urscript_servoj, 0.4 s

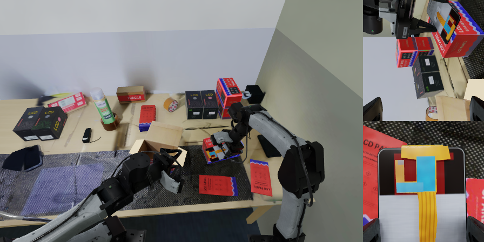R joints 19 114 102 -77 -25 -92, 341 -117 140, -11 41 -91, 93 35 5, 74. L joints -45 46 37 -10 1 85, 221 83 248, 66 -68 -32, -29 16 -94, 74. Camera -106 49 810, 68 3 -73, 4 -100 -1
servoj([0.3293, 1.9824, 1.7814, -1.3378, -0.4371, -1.6045]) # right
rq_move(64) # right
servoj([-0.7916, 0.8032, 0.6441, -0.1685, 0.0137, 1.4775]) # left
rq_move(62) # left

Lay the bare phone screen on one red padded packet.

servoj([0.5249, 1.5802, 1.0034, -0.7484, -0.3903, -1.0129]) # right
rq_move(94) # right
rq_move(61) # left
